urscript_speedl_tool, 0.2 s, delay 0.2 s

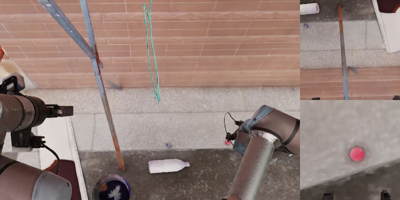R 567 1467 490, 1 100 2, 95 0 -31, 60. L -286 593 296, 2 88 48, -100 1 2, 88. Camera 1631, 0 87 49, 100 0 0

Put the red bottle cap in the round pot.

speedl(in_tool([-0.001, -0.002, -0.003, 0.00, 0.00, 0.01]), a=5) # right
rq_move(80) # right
speedl(in_tool([0.000, 0.000, 0.000, 0.00, 0.00, 0.00]), a=5) # left
rq_move(0) # left
